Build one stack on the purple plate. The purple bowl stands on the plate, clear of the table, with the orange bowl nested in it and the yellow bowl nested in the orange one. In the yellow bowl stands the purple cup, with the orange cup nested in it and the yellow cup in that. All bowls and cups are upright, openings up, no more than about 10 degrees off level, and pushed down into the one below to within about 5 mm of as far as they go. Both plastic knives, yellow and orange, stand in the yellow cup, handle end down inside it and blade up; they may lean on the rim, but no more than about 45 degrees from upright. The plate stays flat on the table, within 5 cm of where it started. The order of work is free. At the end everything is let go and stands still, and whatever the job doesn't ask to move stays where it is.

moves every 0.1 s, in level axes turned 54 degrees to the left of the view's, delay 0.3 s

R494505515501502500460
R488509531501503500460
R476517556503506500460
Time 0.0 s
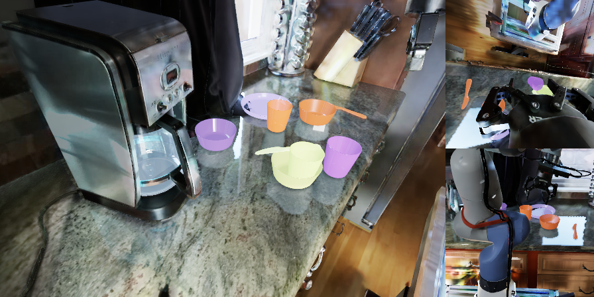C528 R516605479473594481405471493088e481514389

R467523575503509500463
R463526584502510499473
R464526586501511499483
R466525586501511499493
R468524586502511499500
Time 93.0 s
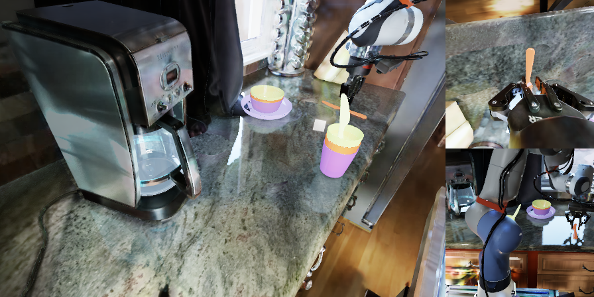C528 R574661514497600500402497520033e511527441

R504503497500500496500
R503505496500500496500
R503507496500500496500
R503508495500500496500
R503508496500500496500
R503508496500500496500
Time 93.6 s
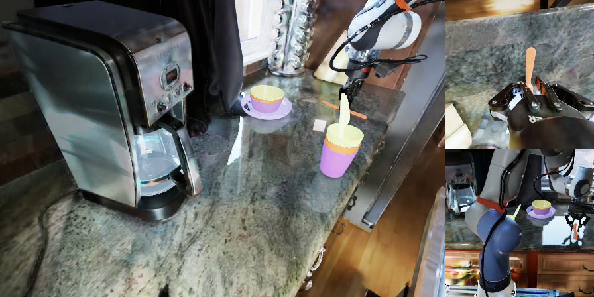C528 R574661514497600500402497520033e512528442

R503508495499500496500
R503509495499500496500
R503506495499500496500
R503504495499500496500
R503504495499500496467
R503504495499500496467
R502504495499500497471
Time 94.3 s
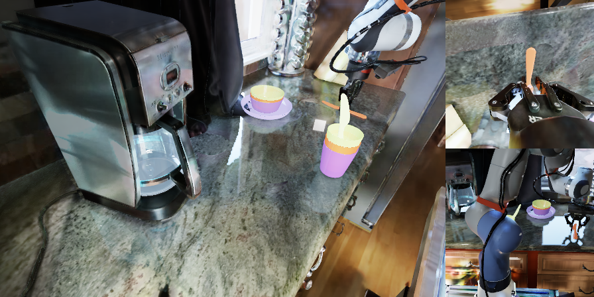C528 R574662514497600501402497520033e512528442

R501505496499500497481
R501505496499500497484
R501505496499500497484
R501505496499500497484
R501505496499500497490
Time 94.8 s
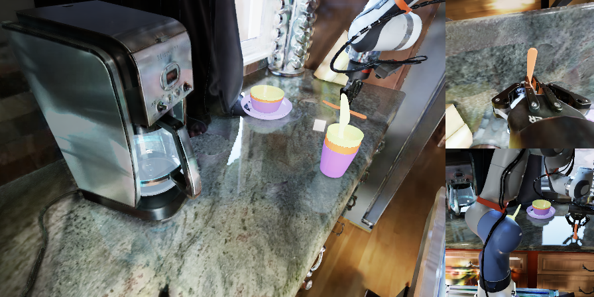C528 R575662514498600501402498520016e511527441

R501505496499500497490
R501505496499501497490
R501505496
R501505496
R501505496
R501505496
R501505496
R500505496
R500505496
R500505496
R500505496
R500488495
R499471494
R497441492
R494415490
R488400489500504498490
R483396491501508498490
R472405492502516499490
R463416493503522499490
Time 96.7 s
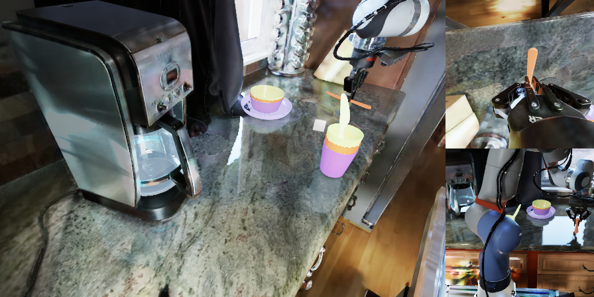C528 R575645513500600500402500520016e504522436

R452434493504529499490
R444449492505534499490
R437467489505538498490
R434479487505541497490
R430486484507540494490
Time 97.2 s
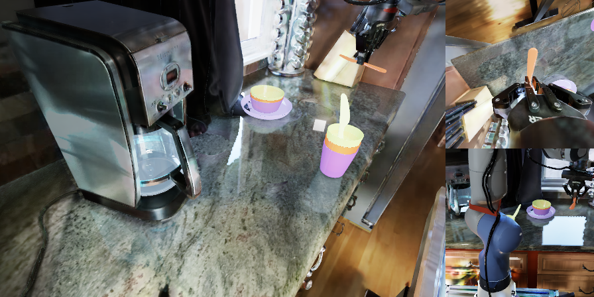C528 R565614512503600504411501545016e486514423

R430488484509539491490
R428487483512534485490
R428485481514531480490
R428484478516524475490
R431484476516520470490
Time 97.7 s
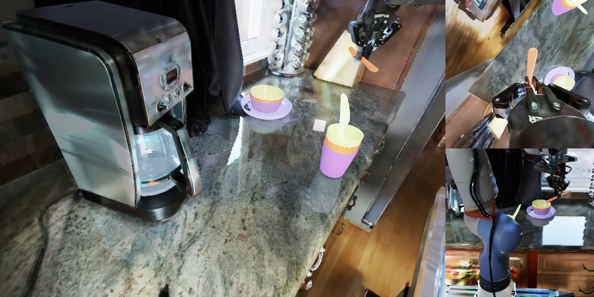C528 R541608510512599507441501581016e466513409

R436484474517514465490
R442483473517510461490
R445486474517508460490
R446488476517507461490
R450500480515505467490
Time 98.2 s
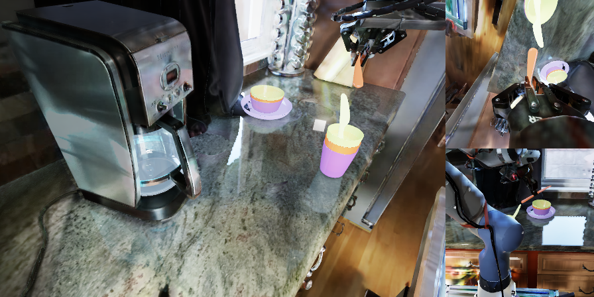C528 R512604507545588517461502592016e438525388

R452510483513505472490
R465516485509504482490
R475519489506503490490
R488512492503502497490
R496506493
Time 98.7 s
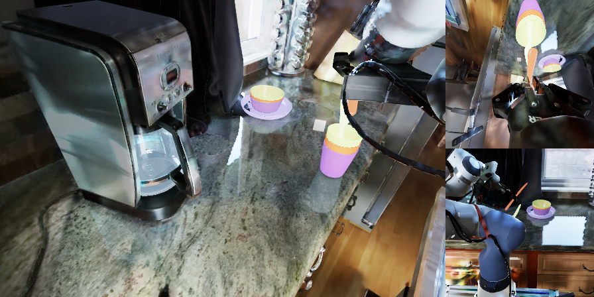C528 R491607502573563525466502594016e421546370

R499501495
R499500496
R498499496
R498499496
R497499496
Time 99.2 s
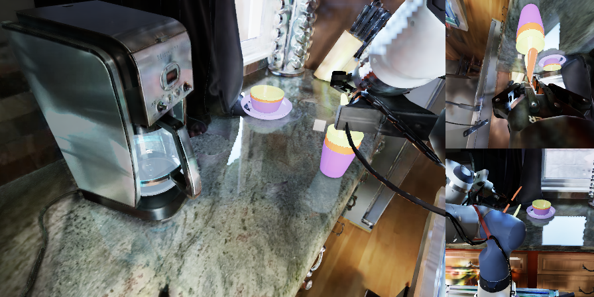C528 R487611500578558526467502594016e420551366

R497499497
R498498497
R498498498
R499498499
hold
hold
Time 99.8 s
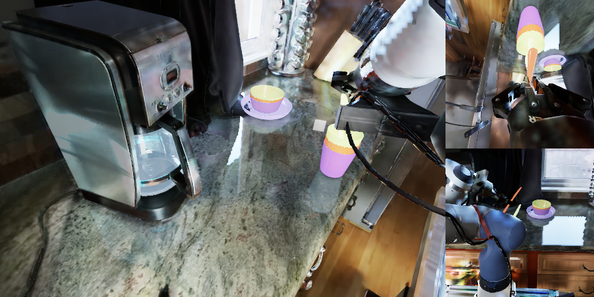C528 R487611499577559526468501595016e420551365

hold
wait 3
R506504503502500494490
R512508506505500487490
R510527508504500489490
R508542510502499493490
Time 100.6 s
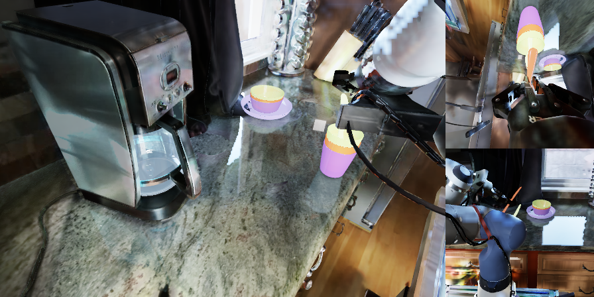C528 R487611499577558526468501595016e419552365

R506548509501499497490
R502551507
R499543504
R497534502
R496522501
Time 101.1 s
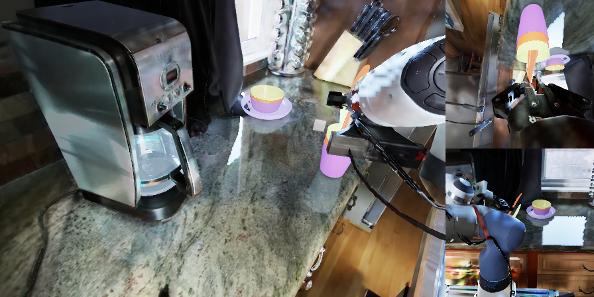C528 R489621499582550527469500595016e415555369

R496514500
R496510502
R496509502
R495509503500498502540
R495509503499498502540
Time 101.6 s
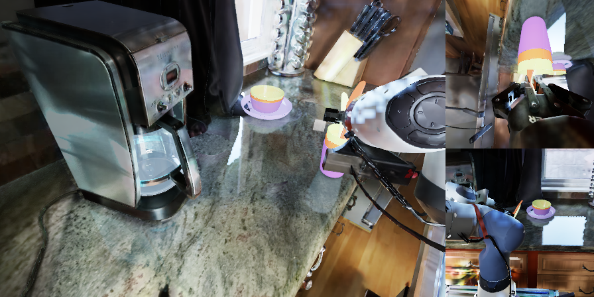C528 R490629499582550526469500595016e413554372

R496509503499498502540
R496509503499498502540
R496508502499499501540
R498506501500499501540
R499503501500500500533
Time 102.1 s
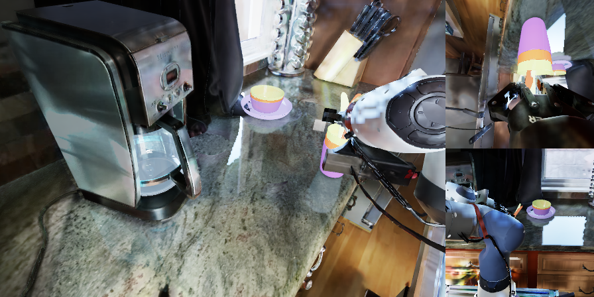C528 R489629499582551527469500595040e413554372

R501501502500500500524
R502500501500500500515
R501499501500500500506
hold
hold
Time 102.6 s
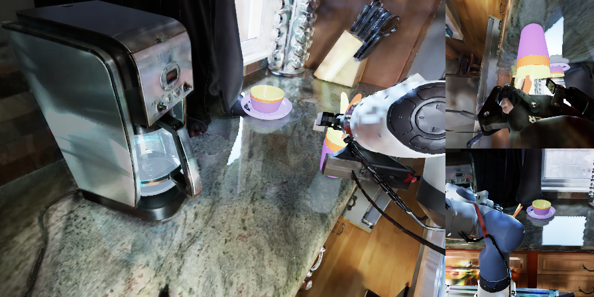C528 R488631499581552527468500595088e414553373

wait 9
R497511502
R494524503
R492535503
R492541501
R492538500
R492534498
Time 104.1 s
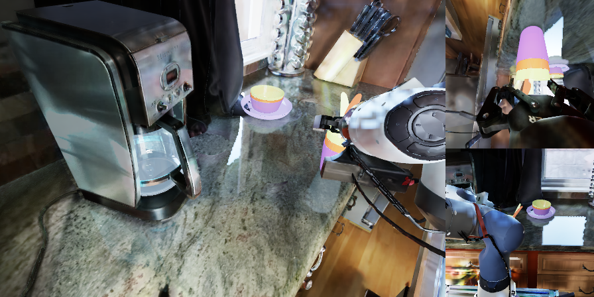C528 R488634499581551528467501594088e413553375

R494522497
R496512496
R498506497
R498504497
R498504497
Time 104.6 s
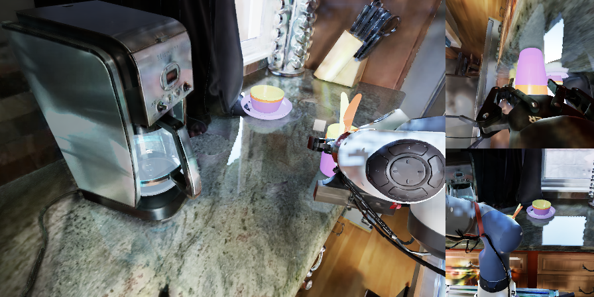C528 R486645499582551528467502594088e409554380

R499503498
R499503498501502501460
R499503498501502501460
R499503498501501501460
R499503498500501500460
R499503498500501500460
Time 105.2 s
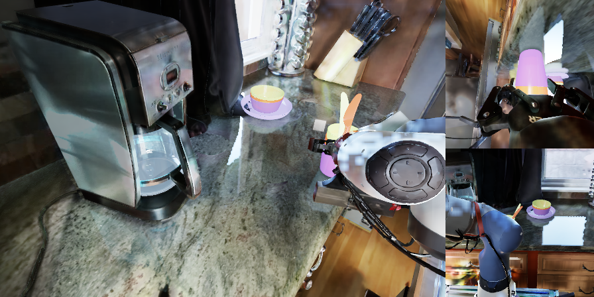C528 R485645499581551528467501595076e409554380

R499503498500501500460
R499503498
R499502498
R499502498
R499502498
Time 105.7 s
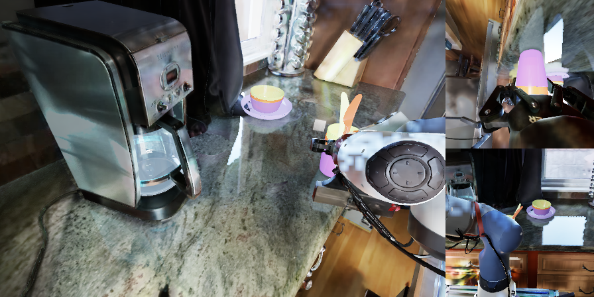C528 R485645499581551528468500595076e409554381

R499502498
R499502498
R499502498
R499502498
R499502498
R499502498
R499502498
R499502498
R502488500
R504474503
R520467527
R535463551
R548464569498499498490
R556465580498499497490
R558466582498499496490
R554466580497498496490
R549468578497497496490
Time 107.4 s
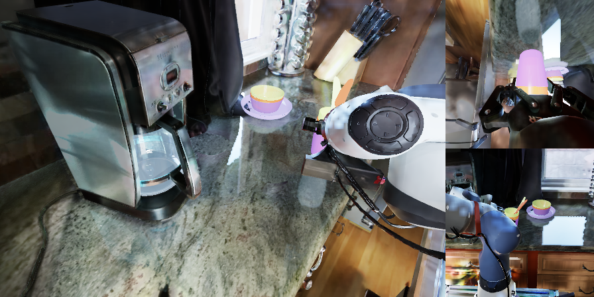C528 R495637513580554527470497595076e407553396

R545470576497496497490
R544473576497496497490
R545474576496496497490
R546474577496496497490
R547473578496496497490
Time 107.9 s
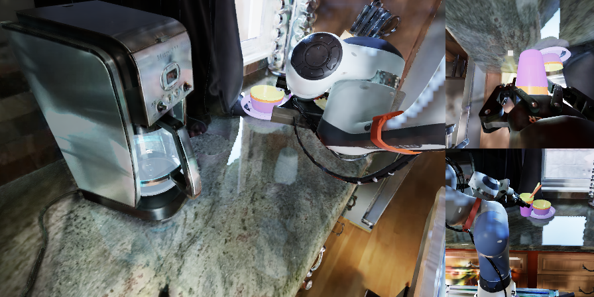C528 R512628538581552526471497596076e407552427

R545479576497496498490
R542486572497497498490
R532499557496497497490
R524509543496497497490
R512507523495497496490
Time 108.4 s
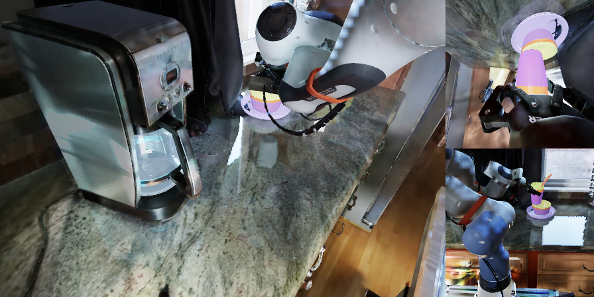C528 R530622566581553527471496595076e420553452

R505501510495497495490
R502495504495498494490
R502492503496498494490
R503491502496498494490
R504490501496498494490
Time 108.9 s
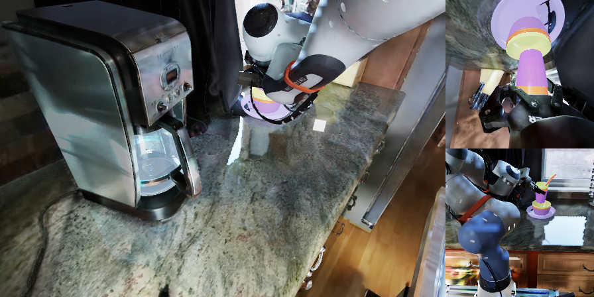C528 R535626575579554528470496595076e428555463

R504491501496498494490
R504491501496498494490
R505491501496499495490
R504491500497499496490
R503493500499500497490
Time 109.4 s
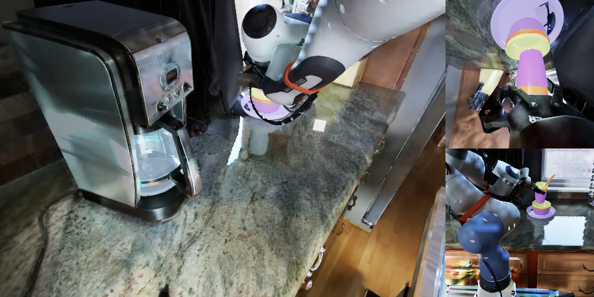C528 R535626575580554528469497595076e427555463

R502496499
hold
hold
hold
hold
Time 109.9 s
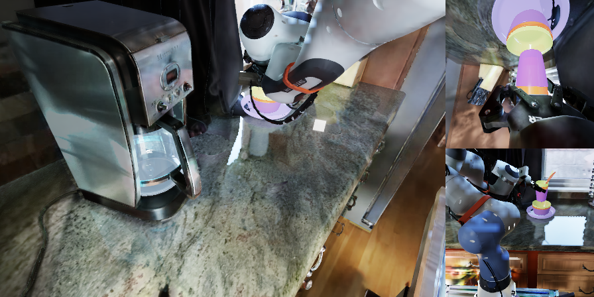C528 R536624576582551527468500595076e427557463

hold
R504514502
R509527504
R508542505
R506552506
R503544507
R501533506503499502490
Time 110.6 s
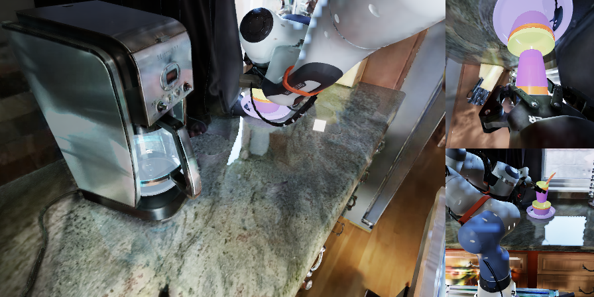C528 R537628575582551526469503595076e426559464

R500521506504499502490
R499514506504499503490
R498510506504499503490
R498510505504499503490
R498509505504499503490
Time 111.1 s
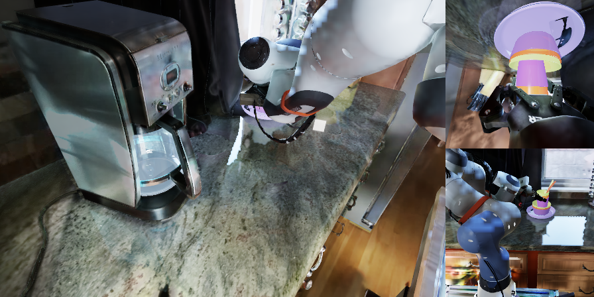C528 R538639574583550525469505595076e426565467

R499509505504499503490
R498508502504500504514
R497508499504500504512
R488501494503500503512
R479495489503500503506
R466486484503500502500
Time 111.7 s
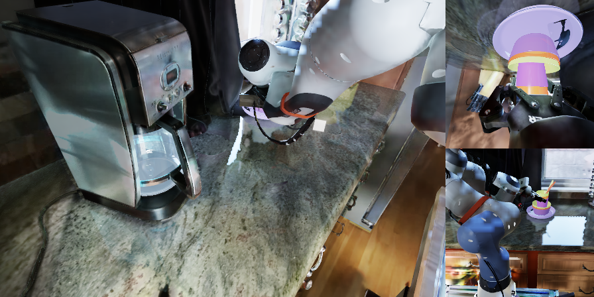C528 R537639574583550526468504595079e425565467

R457478480502500503500
R451466475501501503500
R449457471501502504500
R457461474500502505500
R467471477499501506500
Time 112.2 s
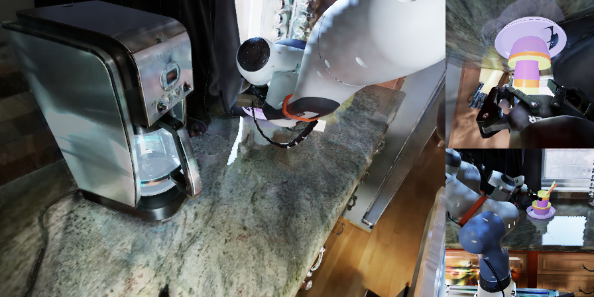C528 R529634573583548528467502594088e420564461

R483489484498501506500
R496501490497501505500
R503507493497501504500
R504508495497500503500
R503508495497500503500
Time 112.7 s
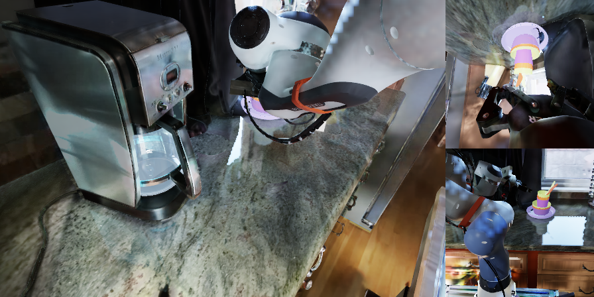C528 R514619568582549529468498595088e413557447

R502508496497500503500
R502507496497500503500
R501507496497500503500
R501507497497500503500
R499507498498500503500
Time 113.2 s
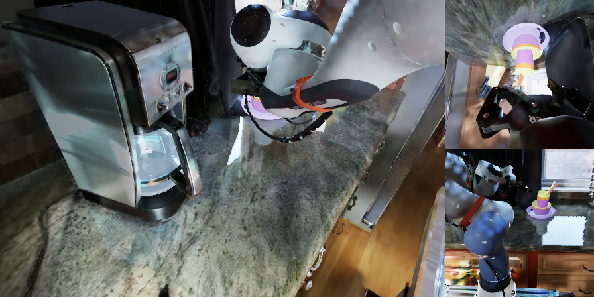C528 R515619567583549528468499595088e414556447

R499505499
R498503500
R499502500
hold
hold
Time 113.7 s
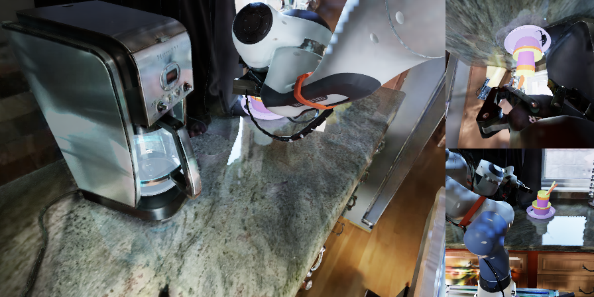C528 R515621566581551527468500595088e415554447

hold
hold
hold
hold
hold
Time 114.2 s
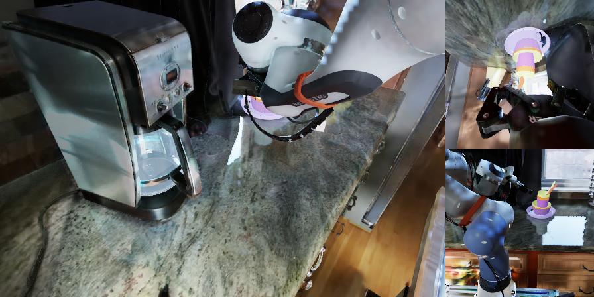C528 R515621566581552527468500595088e415554447

hold
hold
hold
hold
hold
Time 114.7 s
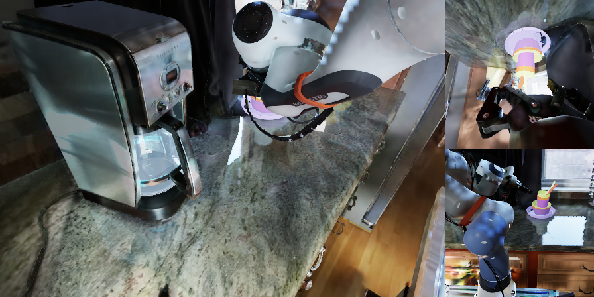C528 R515621566581552527468500595088e415554447

hold
hold
hold
hold
hold
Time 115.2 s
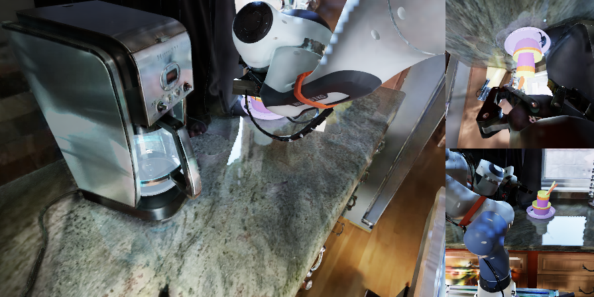C528 R515621566581552527468500595088e415554447

done
